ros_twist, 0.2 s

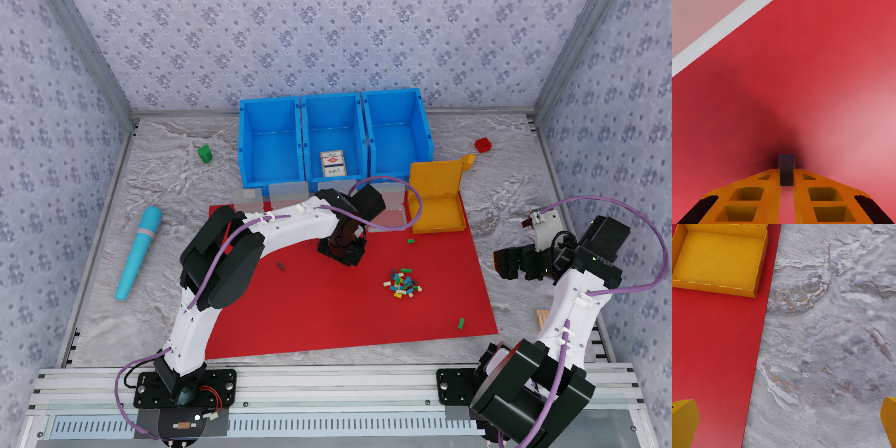R 239 -384 136, 64 16 -75, 23 -97 -1, 94. L 285 -19 21, 12 -6 -99, -46 -89 0, 6. Camera -169 -5 950, 50 0 -86, -1 -100 -1

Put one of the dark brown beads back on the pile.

right_twist: {linear: {x: 0.000, y: 0.000, z: 0.000}, angular: {x: 0.00, y: 0.00, z: 0.00}}
right_gripper: {position: 0.094}
left_twist: {linear: {x: 0.007, y: -0.004, z: 0.019}, angular: {x: 0.00, y: 0.00, z: 0.00}}
left_gripper: {position: 0.001}
